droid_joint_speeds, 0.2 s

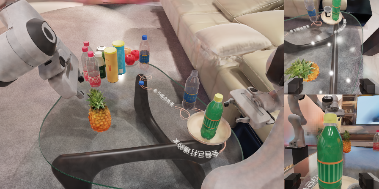R joints -41 49 -2 -91 47 69 -108, 469 -453 137, -8 99 -14, 100 9 0, 78. L joints -6 -14 -2 -139 -31 126 141, 455 125 327, 3 -42 -91, -100 -8 1, 75. Camera -114 -4 743, 77 -10 -63, -12 -99 1

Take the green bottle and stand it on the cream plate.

[0.00, 0.00, 0.00, 0.00, 0.00, 0.00, 0.00, 0.00, 0.00, 0.00, 0.00, 0.00, 0.00, 0.00, 0.00, 0.00]
